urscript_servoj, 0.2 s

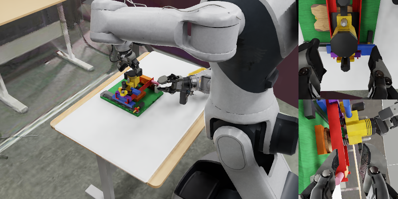R joints -81 -56 31 -75 -144 44 -6, 332 -53 97, 71 70 4, 9 -14 99, 33. L joints -6 -73 25 -75 12 -30 -43, 437 19 174, -1 -26 -97, -100 2 1, 69. Camera -219 846 883, 43 -64 -64, -83 -56 0
servoj([-1.4209, -0.9736, 0.5483, -1.3008, -2.5191, 0.7675, -0.1124]) # right
rq_move(184) # right
servoj([-0.0965, -1.2826, 0.4315, -1.3058, 0.2159, -0.5212, -0.7568]) # left
rq_move(108) # left

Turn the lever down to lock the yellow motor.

rq_move(182) # right
servoj([-0.1400, -1.2542, 0.4175, -1.3434, 0.1828, -0.5284, -0.7876]) # left
rq_move(107) # left
